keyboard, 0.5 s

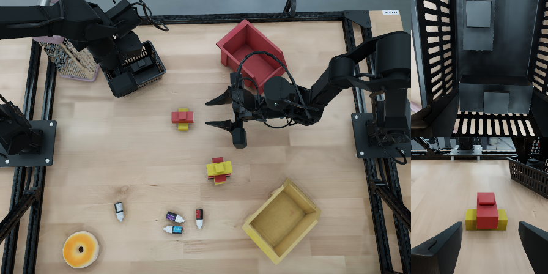R 8 745 257, -97 26 -1, -2 0 100, 48. L -236 752 374, 3 100 2, 46 1 -89, 57. Camera 802, -1 97 25, 100 1 0

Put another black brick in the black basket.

L> a1 f14 z13
